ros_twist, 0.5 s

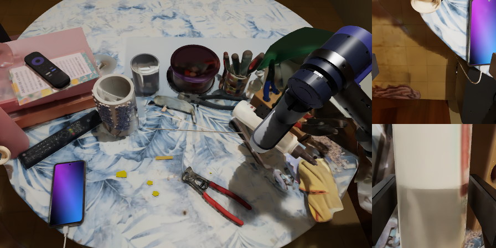R 509 -138 84, 31 -26 -92, 59 -70 40, 52. L 413 479 197, 1 2 -100, 1 -100 -2, 90. Camera 212 146 618, 51 -11 -85, -8 -99 8

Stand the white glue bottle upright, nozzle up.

right_twist: {linear: {x: 0.001, y: 0.011, z: 0.068}, angular: {x: -0.99, y: 0.15, z: 0.82}}
right_gripper: {position: 0.041}
left_twist: {linear: {x: 0.000, y: 0.000, z: 0.000}, angular: {x: 0.00, y: 0.00, z: 0.00}}
left_gripper: {position: 0.090}
